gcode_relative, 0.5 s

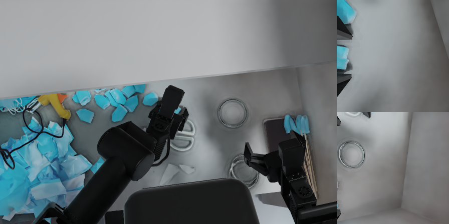R 250 -242 164, 79 10 -60, 15 -99 4, 107. L 372 -21 20, 53 -30 -79, -50 -87 0, 52. Camera 152 18 1208, 18 -2 -98, -11 -99 0

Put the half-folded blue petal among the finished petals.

T2 G91 G1 X1.1 Y0.9 Z-1.2 A0.0 B-0.3 C0.3 S27.0
